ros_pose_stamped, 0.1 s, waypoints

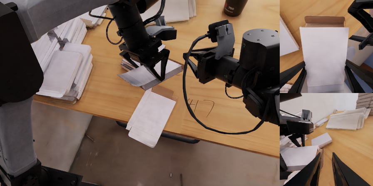R 390 -26 123, 56 75 -36, 69 -66 -30, 29. L 327 74 115, -27 -34 -90, -51 -74 43, 86. Camera 40 -10 558, 43 19 -88, 23 -97 -10
right_pose: {position: {x: 0.3900, y: -0.0263, z: 0.1225}, orientation: {x: -0.788, y: -0.244, z: -0.457, w: 0.334}}
right_gripper: {position: 0.0290}
left_pose: {position: {x: 0.3269, y: 0.0739, z: 0.1148}, orientation: {x: 0.931, y: -0.291, z: -0.078, w: 0.208}}
left_gripper: {position: 0.0860}

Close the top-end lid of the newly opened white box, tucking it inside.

right_pose: {position: {x: 0.3963, y: -0.0346, z: 0.1019}, orientation: {x: -0.782, y: -0.277, z: -0.459, w: 0.319}}
right_gripper: {position: 0.0356}
left_pose: {position: {x: 0.3266, y: 0.0738, z: 0.1149}, orientation: {x: 0.929, y: -0.290, z: -0.079, w: 0.215}}
left_gripper: {position: 0.0833}
